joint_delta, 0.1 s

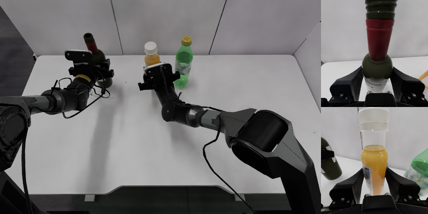R joints 46 136 -86 45 -38 -33, 497 65 135, 92 33 -20, 34 -94 3, 53. L joints -5 109 -53 -2 -35 1, 510 260 153, 93 -8 -35, -9 -100 0, 61. Camera 22 36 683, 50 0 -87, 1 -100 0

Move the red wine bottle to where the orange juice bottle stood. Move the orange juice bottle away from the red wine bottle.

R470427667294452676460 L459526466529514483460
